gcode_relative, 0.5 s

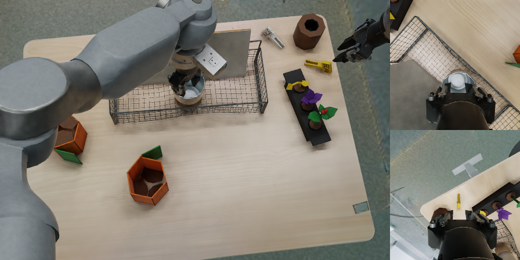R 592 -348 96, 19 31 -93, -86 51 0, 31. L 554 13 61, 0 0 -100, -64 77 -1, 37. Camera 100 46 1077, 33 -4 -94, -11 -99 0

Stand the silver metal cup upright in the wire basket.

T1 G91 G1 X0.0 Y0.0 Z0.0 A0.0 B0.0 C0.0 S29.6
T2 G91 G1 X-0.2 Y0.6 Z-11.2 A-0.1 B0.0 C0.0 S55.7
